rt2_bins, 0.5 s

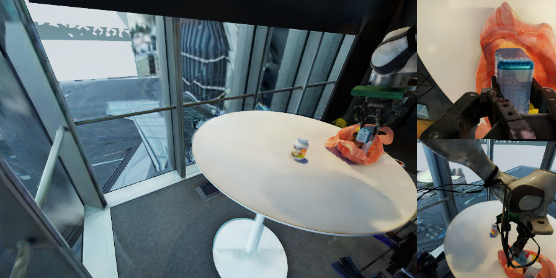R 481 -311 133, -13 0 -99, 99 0 -13, 37. Camera 291 550 427, 74 -45 -50, -51 -86 2

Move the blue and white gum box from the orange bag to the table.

0 128 130 129 128 128 128 254
